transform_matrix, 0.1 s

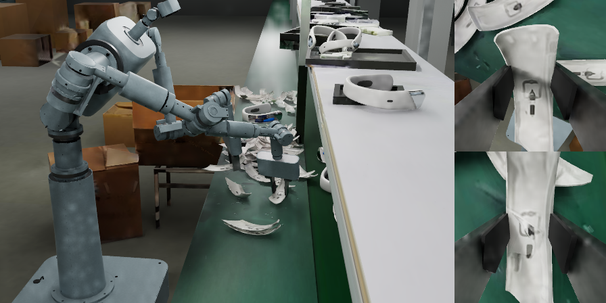R 586 107 16, 9 33 -94, 96 -28 0, 42. L 403 181 93, 10 24 -97, 36 -91 -19, 42. Camera 563 -1778 865, -9 93 -34, 100 10 0
right matrix: 0.268 0.959 0.095 0.586 0.901 -0.285 0.327 0.107 0.340 -0.002 -0.940 0.016; gripper: 0.042
left matrix: 0.927 0.361 0.102 0.403 0.330 -0.914 0.237 0.181 0.179 -0.186 -0.966 0.093; gripper: 0.042

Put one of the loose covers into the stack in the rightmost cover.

right matrix: 0.270 0.958 0.095 0.586 0.901 -0.286 0.326 0.107 0.340 -0.002 -0.940 0.016; gripper: 0.033
left matrix: 0.928 0.360 0.101 0.403 0.329 -0.914 0.236 0.181 0.177 -0.185 -0.967 0.093; gripper: 0.031
